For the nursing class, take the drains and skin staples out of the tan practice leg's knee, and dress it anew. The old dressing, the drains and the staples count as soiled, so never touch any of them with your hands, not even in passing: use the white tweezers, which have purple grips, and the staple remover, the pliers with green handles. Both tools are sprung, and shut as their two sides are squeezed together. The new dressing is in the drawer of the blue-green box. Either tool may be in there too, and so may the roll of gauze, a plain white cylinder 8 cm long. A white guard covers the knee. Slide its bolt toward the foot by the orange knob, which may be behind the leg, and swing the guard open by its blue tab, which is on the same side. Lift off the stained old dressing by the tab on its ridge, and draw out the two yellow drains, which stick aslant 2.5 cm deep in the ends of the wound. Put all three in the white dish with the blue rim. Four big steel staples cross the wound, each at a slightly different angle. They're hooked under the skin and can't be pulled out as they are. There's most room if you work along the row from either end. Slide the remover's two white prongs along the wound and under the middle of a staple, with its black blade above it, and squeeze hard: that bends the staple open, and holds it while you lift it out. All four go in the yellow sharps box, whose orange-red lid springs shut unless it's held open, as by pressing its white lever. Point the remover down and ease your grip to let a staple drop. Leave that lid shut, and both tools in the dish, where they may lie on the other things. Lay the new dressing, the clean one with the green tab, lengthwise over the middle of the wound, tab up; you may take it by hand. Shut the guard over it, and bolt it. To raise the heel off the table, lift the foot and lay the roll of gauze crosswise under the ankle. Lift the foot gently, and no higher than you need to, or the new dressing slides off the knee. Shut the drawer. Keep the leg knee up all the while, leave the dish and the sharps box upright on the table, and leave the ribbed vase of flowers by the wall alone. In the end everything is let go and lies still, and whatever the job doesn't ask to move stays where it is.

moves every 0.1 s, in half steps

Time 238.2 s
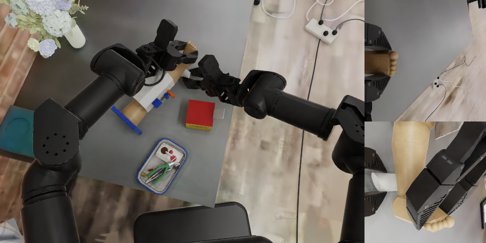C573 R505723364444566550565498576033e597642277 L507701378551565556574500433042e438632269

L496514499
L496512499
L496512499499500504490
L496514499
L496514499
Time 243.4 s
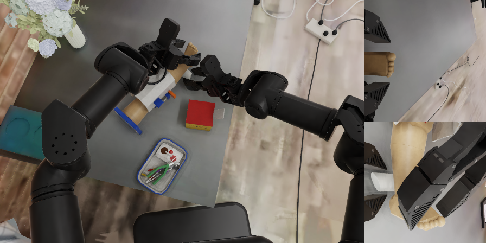C573 R506723364444566550565498576044e599642277 L508702379550566555574500433069e441633270

R509486493 L484498481
R512482492 L479490481
R513482490 L482490480
R510480491 L483490478
R509482493 L484496481
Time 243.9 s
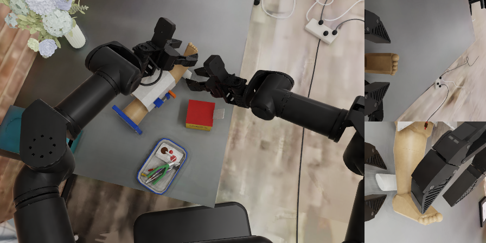C573 R509719362444566550565498576044e603639276 L505697376550566555574500433069e433630268

R509482493500502500536 L486494482499500504521
R510482491500502500536 L486492482499500504521
R510480491500500500528 L483488483497500503516
R510478491500500500511 L481488482497500503506
R513478490 L484488481
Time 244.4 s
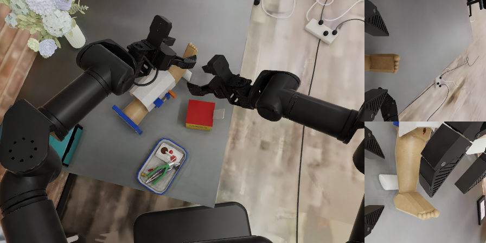C573 R511715359444566550566498575080e607637274 L503692373550567555574500433089e428626267

R513478490 L484490481
R513478490 L484490481
R509480493 L485492483
R503488497 L489502489
L492510493
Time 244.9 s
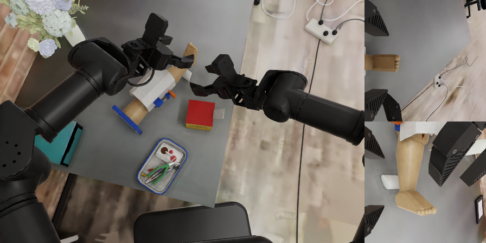C573 R514711357444566551566498575080e611635273 L500687371550567555574500433089e424623265

L492516493
L494516493
L494516493
L494516493
L494516493
L494516493
L493512495
L495510496
L496506499
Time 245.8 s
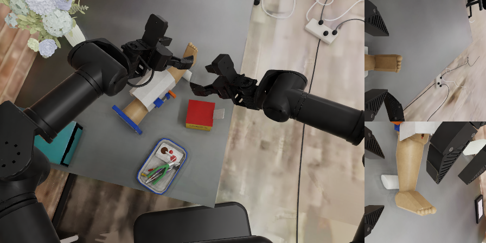C573 R514711357444566551566498575080e611635273 L500688370550567555574500433089e423623265

L498506499
L498506499
L498506499
L498506499
L498506499
L499504497
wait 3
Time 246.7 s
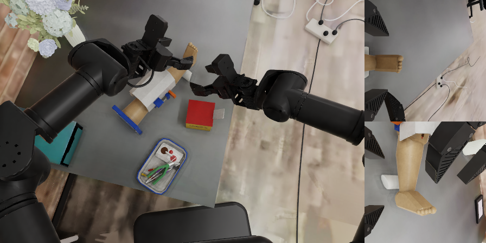C573 R514711357444566551566498575080e611635273 L500689370549568555574500433089e423624265

hold
hold
hold
hold
hold
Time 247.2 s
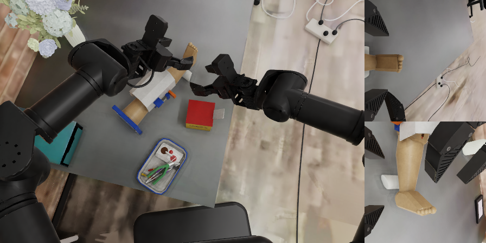C573 R514711357444566551566498575080e611635273 L500689370549568555574500433089e423624265

hold
hold
hold
hold
hold
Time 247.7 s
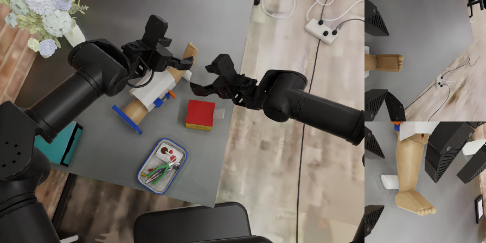C573 R514711357444566551566498575080e611635273 L500689370549568555574500433089e423624265

done
